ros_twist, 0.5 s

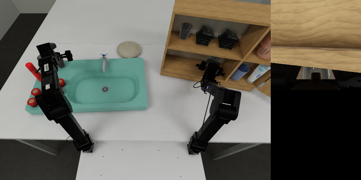R 497 -460 95, 86 -46 -22, 47 88 1, 54. L 478 496 172, 80 20 -57, -24 97 0, 87. Camera -193 29 837, 54 1 -84, 1 -100 0

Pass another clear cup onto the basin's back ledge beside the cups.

right_twist: {linear: {x: -0.053, y: 0.023, z: 0.019}, angular: {x: 0.00, y: 0.01, z: 0.00}}
right_gripper: {position: 0.040}
left_twist: {linear: {x: -0.107, y: -0.236, z: 0.048}, angular: {x: 0.00, y: -0.01, z: -0.96}}
left_gripper: {position: 0.088}
